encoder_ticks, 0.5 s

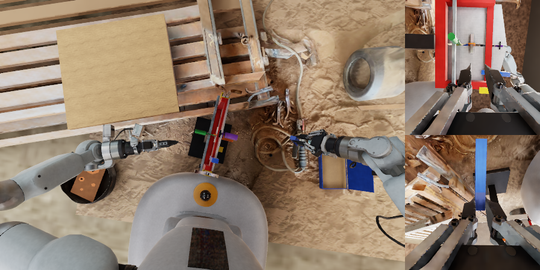R joints 33 7 -93 102 -141 10 44, 363 -297 337, 12 51 -85, -96 28 3, 14. L joints 30 -17 59 -94 -116 21 58, 289 139 375, 26 -96 -6, 1 -6 100, 20. Camera 258 37 1233, 8 1 -100, 13 -99 0
2422,2126,990,3212,449,2158,2554,14,2389,1858,2714,983,725,2282,2705,20

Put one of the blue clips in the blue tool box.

2329,2135,1048,3188,390,2209,2531,0,2389,1858,2714,983,725,2282,2705,20
